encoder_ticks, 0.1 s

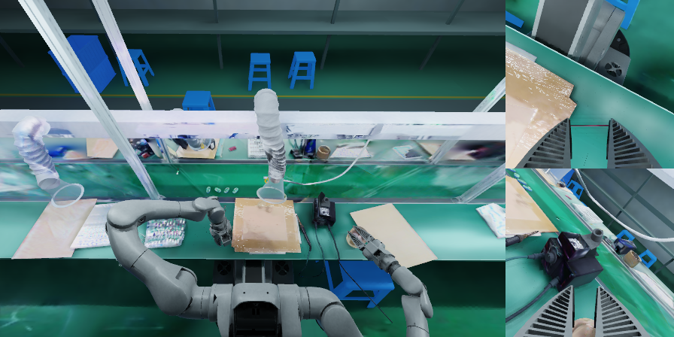R joints -153 -38 60 -107 25 21 44, 365 -510 136, 86 31 -41, 50 -67 55, 29. L joints -47 53 144 -136 -10 5 -58, 336 155 62, -3 -4 -100, -46 89 -2, 50. Camera -111 11 1214, 64 0 -77, 0 -100 0
310,1614,2729,828,2335,2283,2550,29,1519,2651,3691,501,1936,2109,1387,50

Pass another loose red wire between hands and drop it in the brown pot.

315,1634,2708,803,2303,2325,2530,30,1536,2620,3649,528,1876,2138,1381,44
